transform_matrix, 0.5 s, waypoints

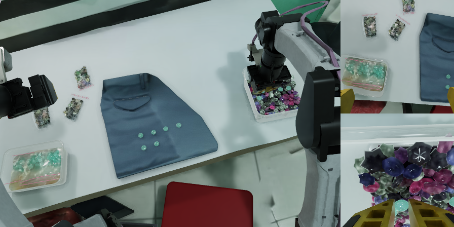R 427 -172 47, -2 0 -100, 22 -98 0, 13. L 239 372 304, 43 19 -88, 38 -92 -1, 94. Camera 3 -3 725, 45 14 -88, 6 -99 -12
right matrix: 0.976 0.219 -0.016 0.427 0.219 -0.976 -0.004 -0.172 -0.017 0.000 -1.000 0.047; gripper: 0.013
left matrix: 0.818 0.382 0.431 0.239 0.334 -0.924 0.186 0.372 0.469 -0.008 -0.883 0.304; gripper: 0.094

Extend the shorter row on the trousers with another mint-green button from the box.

right matrix: 0.930 0.367 -0.015 0.384 0.367 -0.930 -0.001 -0.106 -0.014 -0.004 -1.000 0.116; gripper: 0.008
left matrix: 0.818 0.383 0.431 0.239 0.334 -0.924 0.186 0.372 0.469 -0.008 -0.883 0.304
